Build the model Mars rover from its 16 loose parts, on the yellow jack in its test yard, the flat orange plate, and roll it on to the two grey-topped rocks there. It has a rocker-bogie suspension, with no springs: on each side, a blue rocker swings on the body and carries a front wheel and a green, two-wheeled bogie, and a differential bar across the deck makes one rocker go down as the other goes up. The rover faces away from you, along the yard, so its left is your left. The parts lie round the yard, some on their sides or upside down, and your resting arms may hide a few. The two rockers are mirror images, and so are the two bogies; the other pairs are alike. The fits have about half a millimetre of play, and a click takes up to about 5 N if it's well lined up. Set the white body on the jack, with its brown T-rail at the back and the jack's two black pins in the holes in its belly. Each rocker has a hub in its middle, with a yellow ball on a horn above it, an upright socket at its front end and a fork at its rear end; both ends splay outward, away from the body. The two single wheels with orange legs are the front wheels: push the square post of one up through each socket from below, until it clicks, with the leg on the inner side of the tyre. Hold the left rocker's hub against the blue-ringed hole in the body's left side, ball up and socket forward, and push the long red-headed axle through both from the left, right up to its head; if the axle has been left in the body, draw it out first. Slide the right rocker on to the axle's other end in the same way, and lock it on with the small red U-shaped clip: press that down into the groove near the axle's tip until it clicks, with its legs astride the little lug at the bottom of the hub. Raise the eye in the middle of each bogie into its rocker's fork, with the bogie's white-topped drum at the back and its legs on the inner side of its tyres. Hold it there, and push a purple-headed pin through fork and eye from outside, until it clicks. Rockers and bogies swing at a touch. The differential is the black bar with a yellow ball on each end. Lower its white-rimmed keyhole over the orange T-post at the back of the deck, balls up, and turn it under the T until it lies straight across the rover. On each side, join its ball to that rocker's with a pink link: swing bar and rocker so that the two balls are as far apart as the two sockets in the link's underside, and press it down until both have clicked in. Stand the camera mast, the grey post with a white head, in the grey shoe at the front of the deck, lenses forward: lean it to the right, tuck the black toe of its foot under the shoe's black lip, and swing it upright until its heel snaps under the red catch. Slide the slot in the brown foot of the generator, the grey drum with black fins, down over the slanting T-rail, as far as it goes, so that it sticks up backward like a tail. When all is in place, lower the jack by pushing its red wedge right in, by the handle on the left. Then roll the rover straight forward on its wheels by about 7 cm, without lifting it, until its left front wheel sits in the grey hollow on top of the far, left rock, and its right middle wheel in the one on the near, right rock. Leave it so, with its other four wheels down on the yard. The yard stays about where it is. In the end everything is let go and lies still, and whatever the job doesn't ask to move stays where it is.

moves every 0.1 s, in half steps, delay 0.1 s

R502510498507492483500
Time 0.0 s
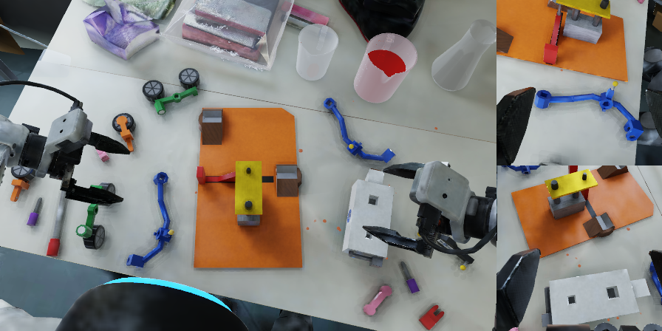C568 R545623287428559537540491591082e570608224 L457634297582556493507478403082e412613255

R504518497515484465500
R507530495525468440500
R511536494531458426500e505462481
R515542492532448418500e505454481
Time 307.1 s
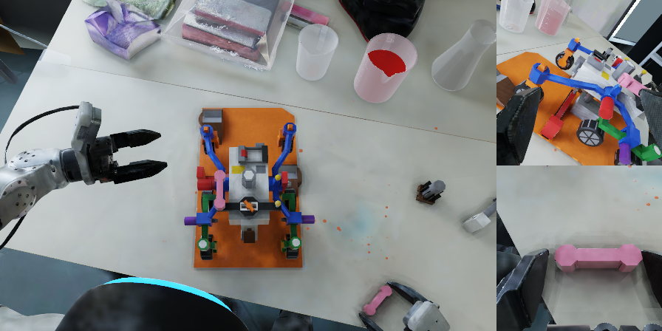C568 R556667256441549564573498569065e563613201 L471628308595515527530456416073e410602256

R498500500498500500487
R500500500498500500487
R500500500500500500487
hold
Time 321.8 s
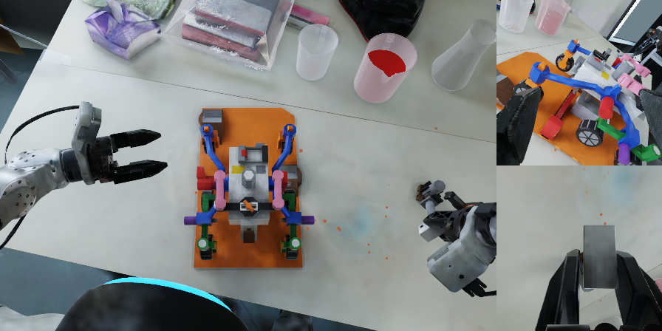C568 R570644280478595523426468559020e569596234 L471628308595515527530456416073e410602256

R405452528501504561490
R395446538495510572490
R388438545490516580490
R381432556477524586490
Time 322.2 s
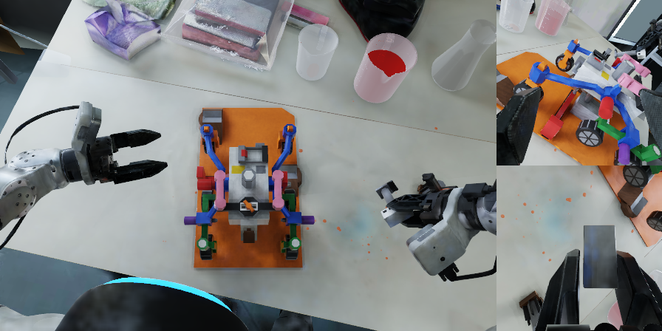C568 R552636285446581521441446560020e568597238 L471628308595515527530456416073e410602256

R384428562466528586490
R383424570452530582490
R387424572441530576490
R389428567425522568490
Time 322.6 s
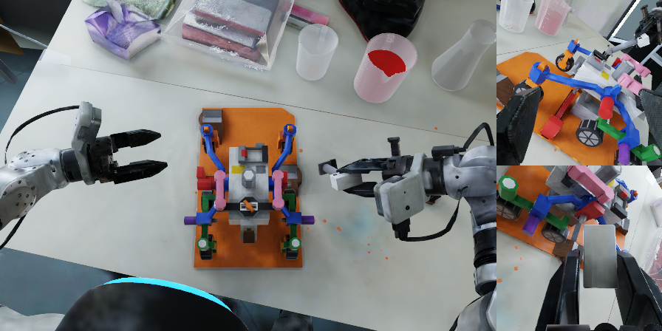C568 R531625296416551516480442579020e565600245 L471628308595515527530456416073e410602256

R392432565416514561490
R409444552418506549490
R430456545425504538490
R462480528449504524490
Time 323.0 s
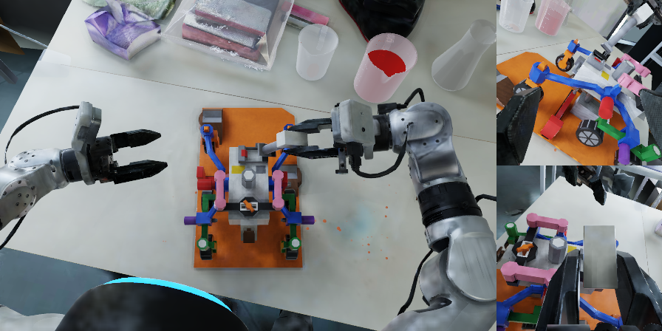C568 R511617306404527503498481598020e558601257 L471628308595515527530456416073e410602256

R483498519472504514490
R501498510491504507490
R501492506497502505490
R505484503
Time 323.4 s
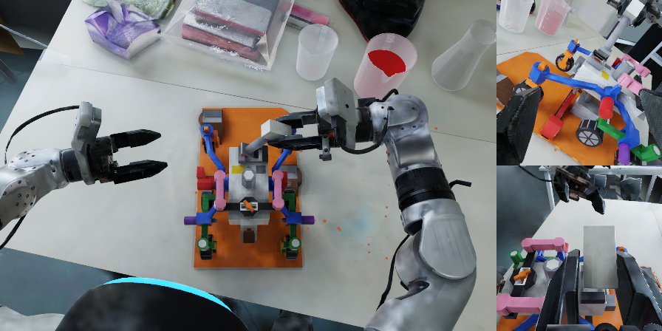C568 R507618309402520500500499600020e553603261 L471628308595515527530456416073e410602256

R502484502
R503482504
R503482504
R503484504
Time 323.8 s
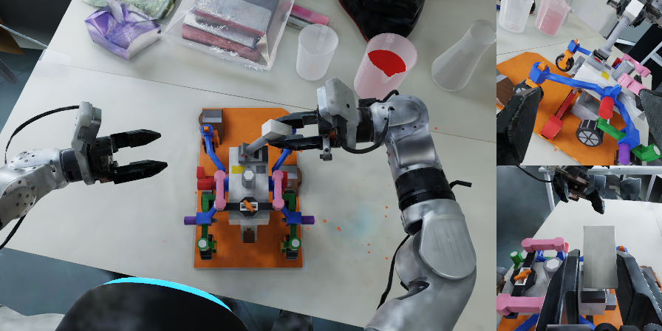C568 R508618309402520500500500600020e553603261 L471628308595515527530456416073e410602256

R502488502
R500492502
R500496502
hold
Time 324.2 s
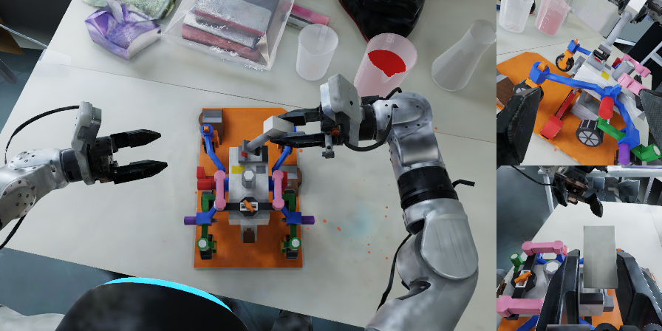C568 R508616310402519501501499600020e554602261 L471628308595515527530456416073e410602256

hold
hold
hold
R500506498502498498490
R500514500503498493490
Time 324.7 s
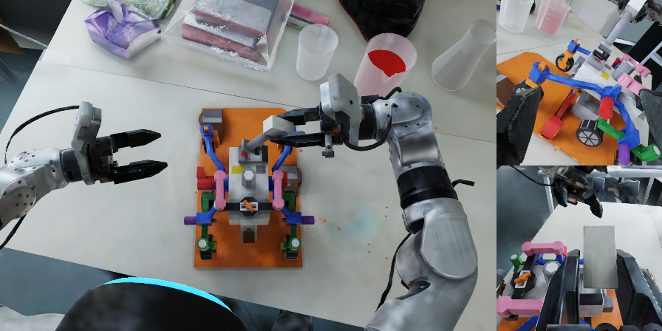C568 R508616310402519501501499600020e553602261 L471628308595515527530456416073e410602256

R500516500503498493490
R502516500501498494490
R502518498
R502522498
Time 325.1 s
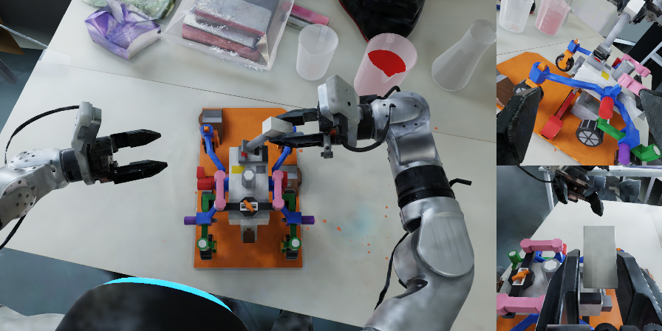C568 R508617310402520500500497600020e553603262 L471628308595515527530456416073e410602256

R502526498
R504526497
R506520499
R508514499
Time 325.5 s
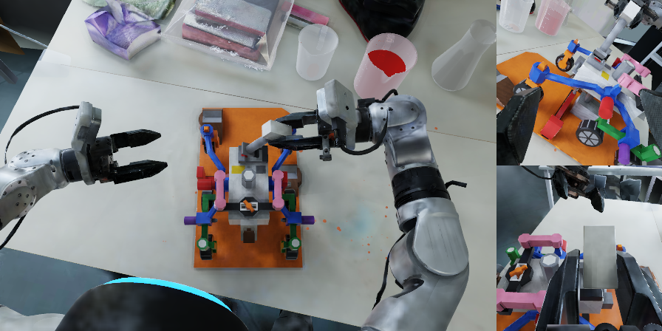C568 R508619310402520500499497600020e552604262 L471628308595515527530456416073e410602256

R508512499499500492490
R510510499498500488490
R506508497499500480490
R502508498498502472490
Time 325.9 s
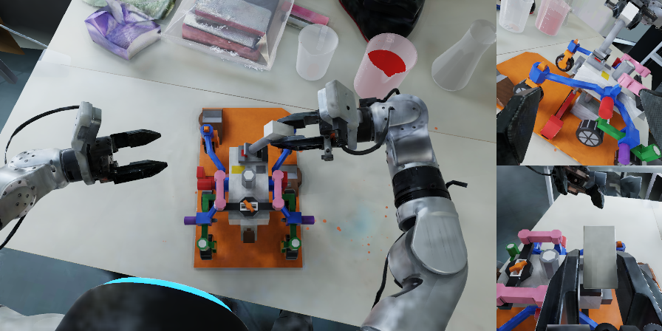C568 R508620310403523500499496600020e552603262 L471628308595515527530456416073e410602256

R496508499497502470490
R496510499497502470490
R502512500497504480490
R506512499496504488490
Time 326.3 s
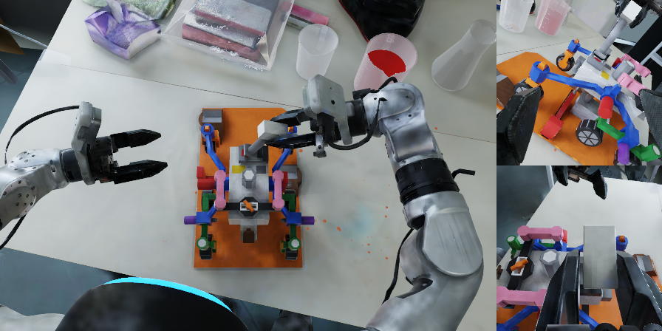C568 R506619310407536499498496600020e553599262 L471628308595515527530456416073e410602256

R510512500497502494490
R510512500497502494490
R510510500499502494490
R510510500499502494490
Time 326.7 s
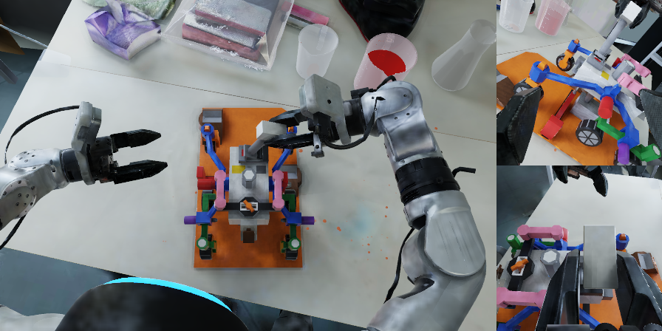C568 R506620310407537499498497600020e553598262 L471628308595515527530456416073e410602256

R508508501
R508508501
R508506501
R508506501
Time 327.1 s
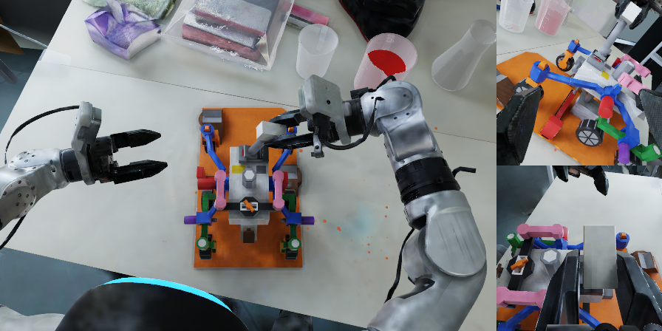C568 R506620309408538499498497600020e553598262 L471628308595515527530456416073e410602256

R510502500498502514490
R512498500499502533490
R512486502499502535490
R500472502503500530490
R496474501503498518490
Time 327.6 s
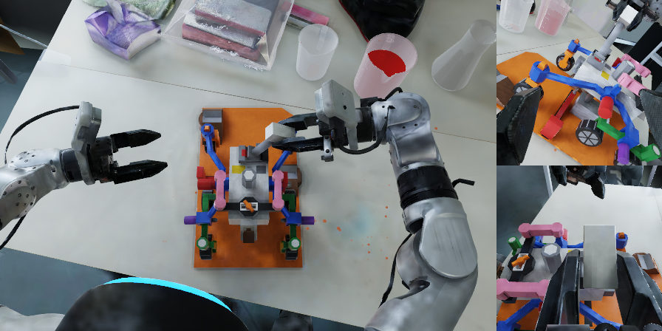C568 R509621310404528501500499600020e553602261 L471628308595515527530456416073e410602256

R494474499504498514490
R492476501505498509490
R492478501505498509490
R494480501505498507490
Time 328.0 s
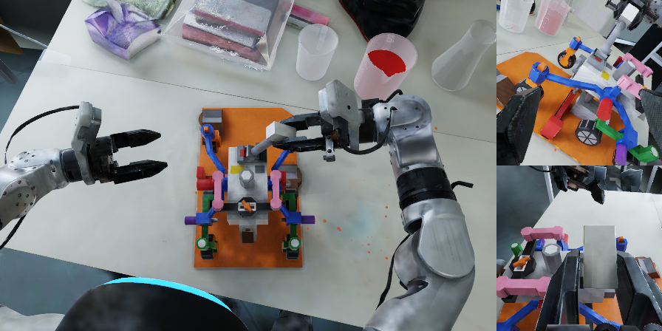C568 R509620310403524501500499600020e553603261 L471628308595515527530456416073e410602256

R494480501505498507490
R494482501503498506490
R496486503
R498490502
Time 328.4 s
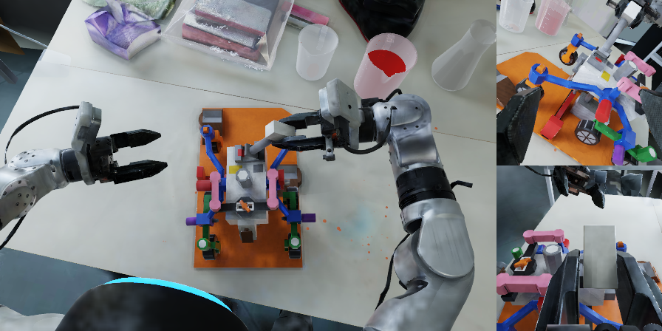C568 R509619309402522500500499600020e553603262 L471628308595515527530456416073e410602256

R498494502
R500496502
hold
R496500503
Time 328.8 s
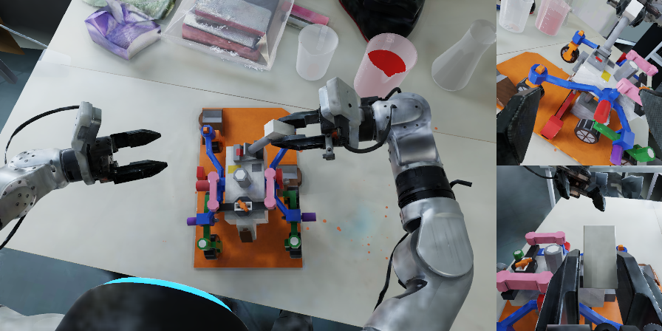C568 R508618309402521499499498600020e553603262 L471628308595515527530456416073e410602256

R494504501
R494508501
R496510501
R498516502
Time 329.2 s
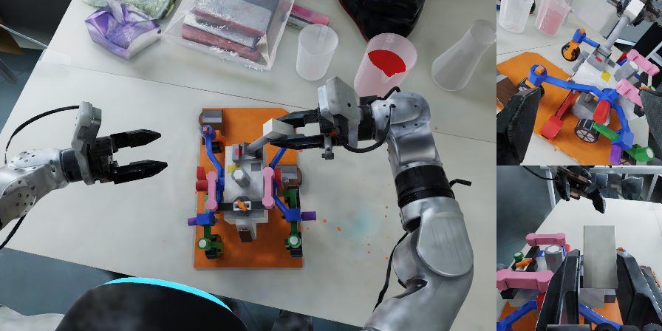C568 R508618309402521499499498600020e553603262 L471628308595515527530456416073e410602256

R498522502
R500526502
R502530500
R504526499
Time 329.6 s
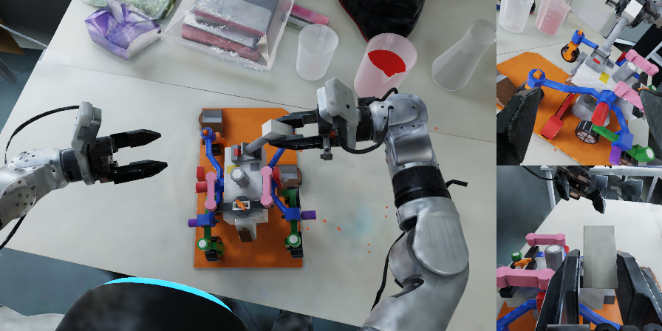C568 R508619310402520499498497600020e552604262 L471628308595515527530456416073e410602256

R504524499
R506522499497504492490
R506520499498504488490
R502518500497502478490
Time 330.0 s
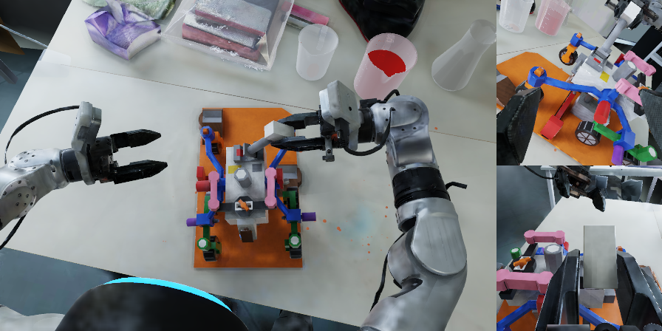C568 R509619309402520499499497600020e552604262 L471628308595515527530456416073e410602256

R498518500497502470490
R492516501497502468490
R492516501497502468490
R496518503499504478490
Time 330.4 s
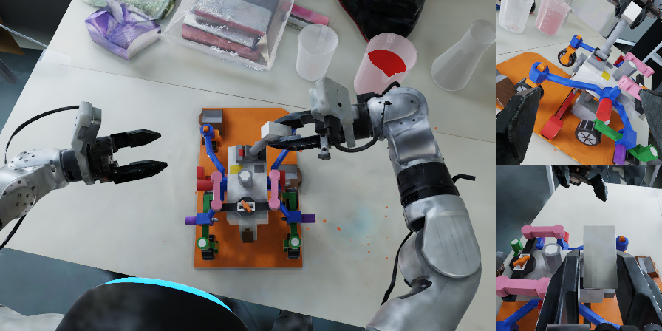C568 R507619309405533499498497600020e553600262 L471628308595515527530456416073e410602256

R502518502498504486490
R504518501499502492490
R506518501499502494490
R506516501
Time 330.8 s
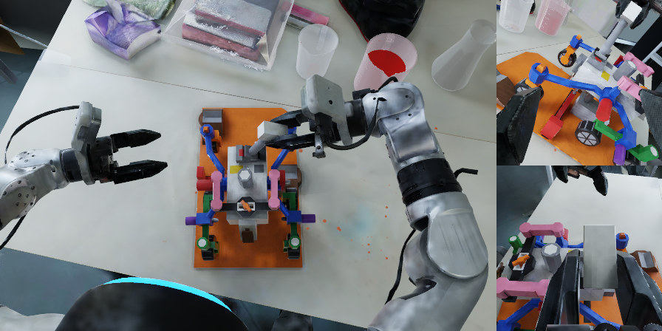C568 R506620309407537499498498600020e554598261 L471628308595515527530456416073e410602256

R504516501
R504514501
R502512500
R502508500
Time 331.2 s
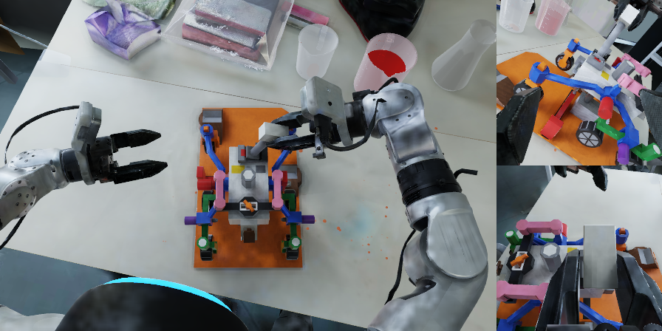C568 R507621310408539500499497600020e554598261 L471628308595515527530456416073e410602256

R502506500
R500504500
R500504500
R500504500
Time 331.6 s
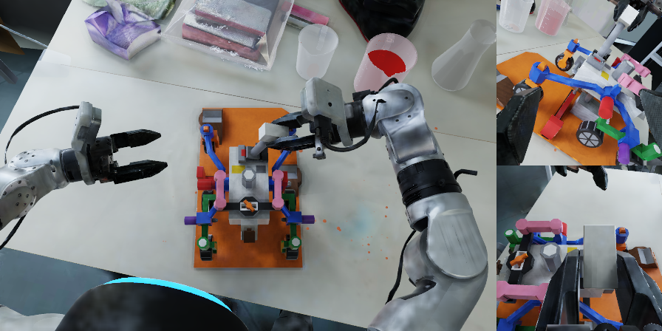C568 R507621309408539500499497600020e554598261 L471628308595515527530456416073e410602256

R500504500
hold
R494504501498500486490
R488504502498500474490
R484504502499500466490
R484506500499502466490
R484508500499502468490
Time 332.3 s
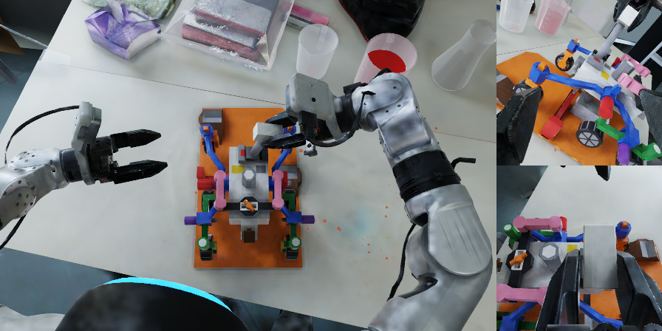C568 R504621310414551499498498600020e553594262 L471628308595515527530456416073e410602256

R484508500499502468490
R484508500499502468490
R480506501499500466490
R491520497496500472490
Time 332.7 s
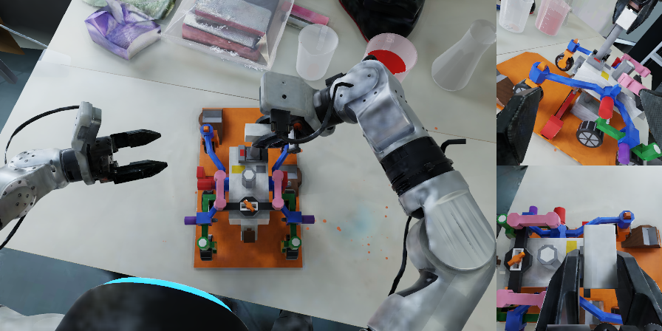C568 R501622310426567500498499600020e551589263 L471628308595515527530456416073e410602256

R501534494491502481490
R505530495492502489490
R507528495493502491490
R504512497498500500490
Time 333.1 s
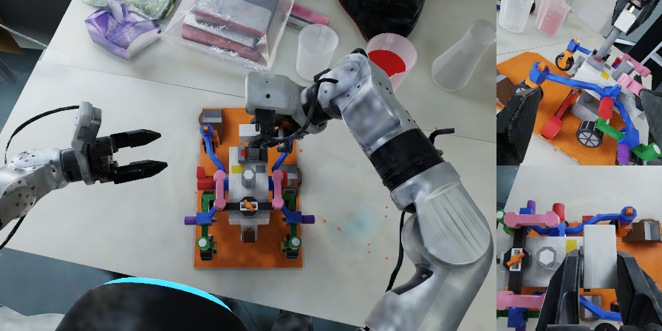C568 R500623310431572499498499600020e549587264 L471628308595515527530456416073e410602256

R502496502501500508490
R502496502501500508490
hold
hold
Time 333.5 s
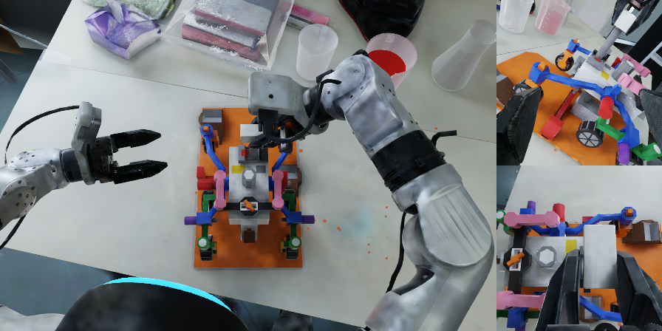C568 R501623310429571499498499600020e549587264 L471628308595515527530456416073e410602256

hold
hold
R500500502500502500514
R500500502500502500514
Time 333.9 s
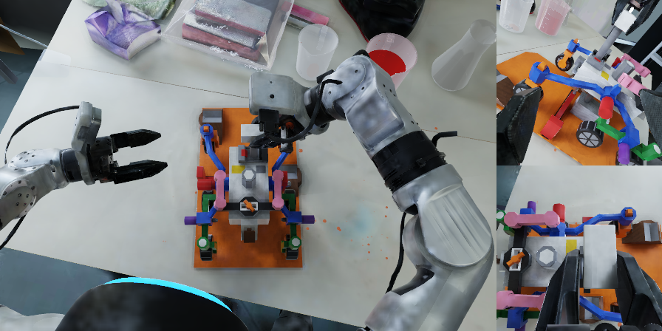C568 R501623310429570500498498600021e549587264 L471628308595515527530456416073e410602256

R500500498498500500510
R499500494
R499498496
R499498496
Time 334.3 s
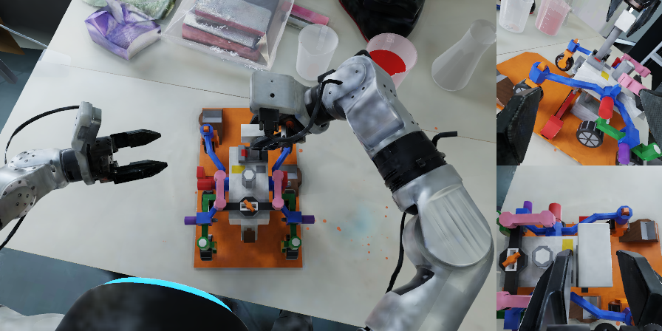C568 R501623311429570501499498600032e549588264 L471628308595515527530456416073e410602256

hold
hold
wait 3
R514484500
R531470501502500498500
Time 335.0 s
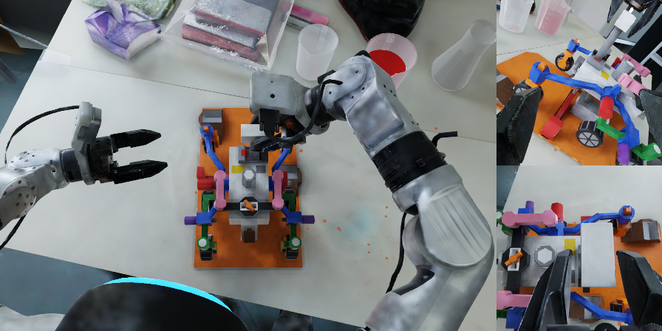C568 R501623310429570500499499600032e549587264 L471628308595515527530456416073e410602256

R554472506505506479509
R566484506508512462509
R587508511510526432506
R601524515511536413500
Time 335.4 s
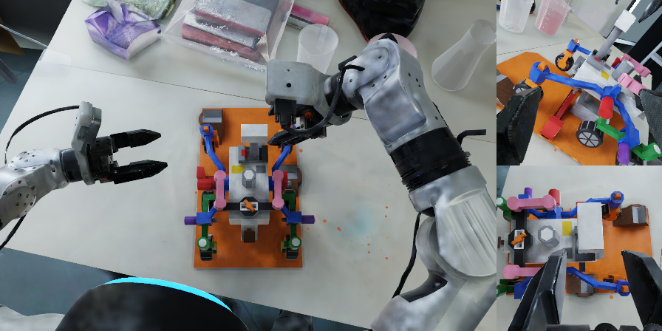C568 R509617311438579506503495600040e550582262 L471628308595515527530456416073e410602256

R609536526516552405500
R618542533520566406500
R615550537532578428500
R613552540543580449500
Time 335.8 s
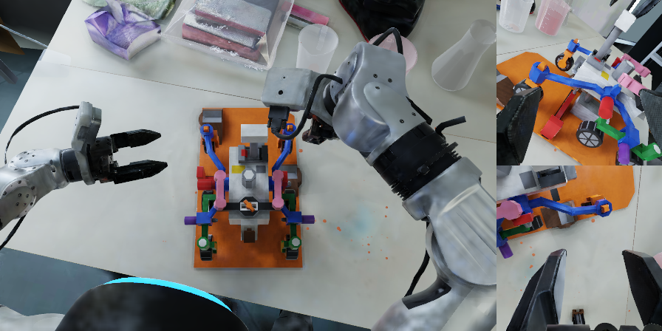C568 R526622315489596526525478594041e549576260 L471628308595515527530456416073e410602256

R606552533554572482500
R593548524559562505500
R583536512564556525500
R574522505568554534500
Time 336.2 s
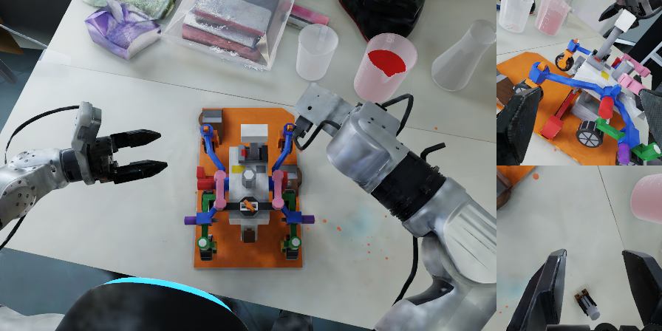C568 R545636319515586548558453566041e555589259 L471628308595515527530456416073e410602256

R571508487569558542500e569580396
R571500475572560548500e558554376
R565498464566554551500
R557498463564548551500
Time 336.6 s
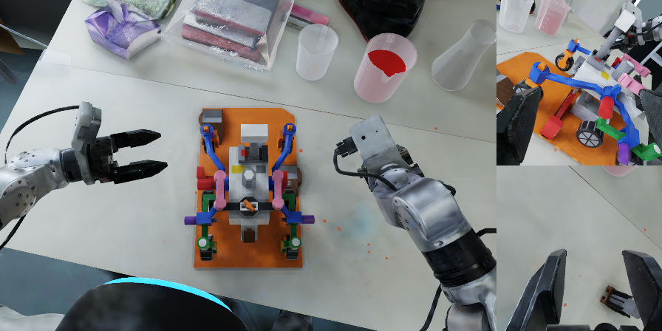C568 R562645311519571568587455522041e567604241 L471628308595515527530456416073e410602256

R556486471563538541500
R553484474560530535500
R551486476555522528500
R555490474552518521500
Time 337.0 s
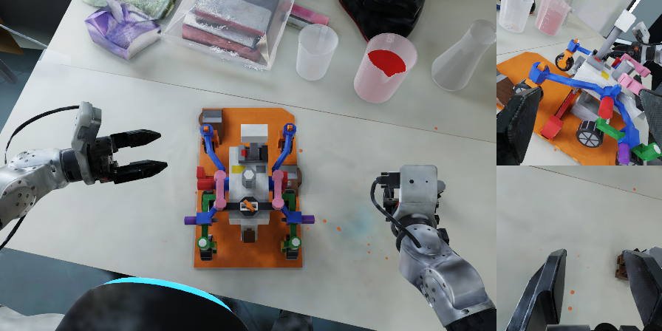C568 R572651301521556580597479488041e569607221 L471628308595515527530456416073e410602256

R559496473549518515500
R556506467545516514500
R550508470538514508500
R544512469531512503500
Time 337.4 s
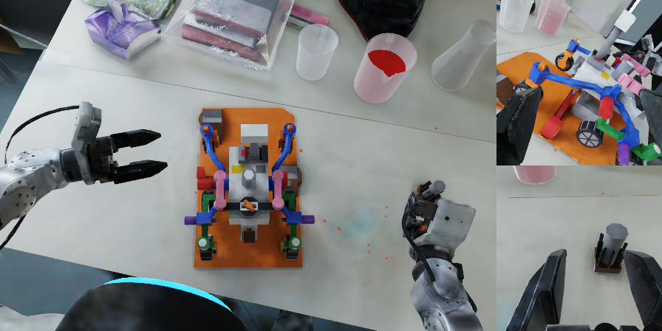C568 R583652295527536589596497472041e567613212 L471628308595515527530456416073e410602256

R525508480516506500500
R510506486506502497500
R499502492
R495504493
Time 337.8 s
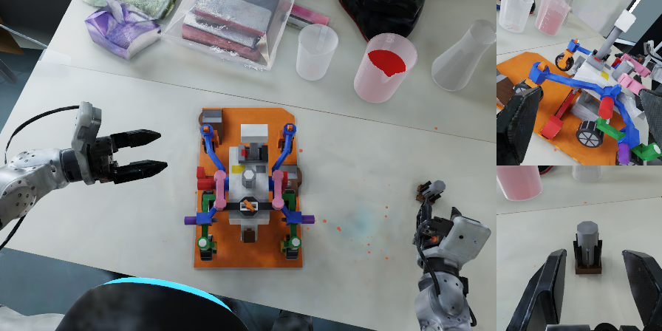C568 R587653293531526591594502467041e564618209 L471628308595515527530456416073e410602256

R495506493
R495506493
R495504495
R495502497
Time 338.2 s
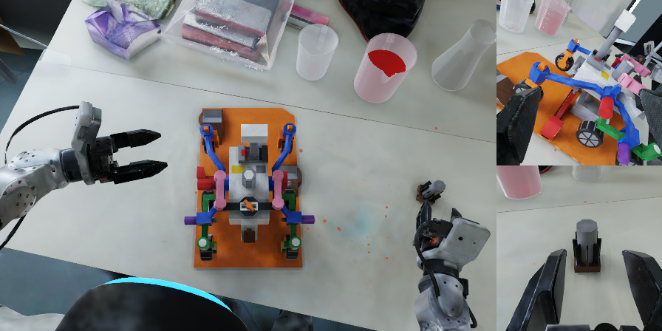C568 R587653292531526591595501468041e564618209 L471628308595515527530456416073e410602256

hold
hold
hold
hold
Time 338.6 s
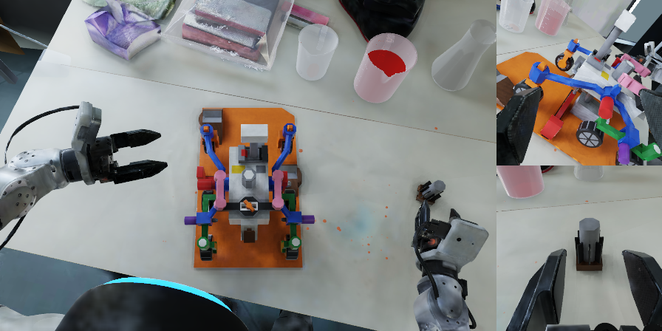C568 R587653292530526592595501468041e564619209 L471628308595515527530456416073e410602256

R504504524502500498500
R507508549503500493500
R515518556501502494500
R515528546
R512524525
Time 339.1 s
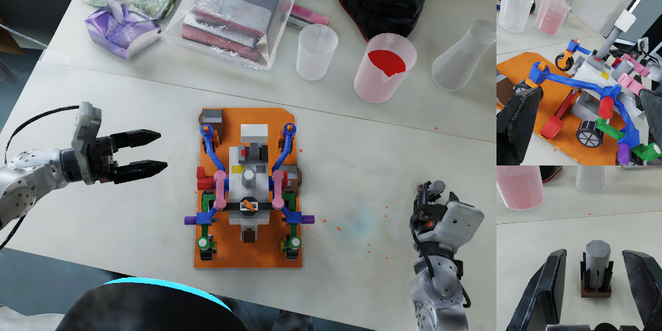C568 R588653300531522592595500468041e563622215 L471628308595515527530456416073e410602256

R505516509
R502508500
hold
hold
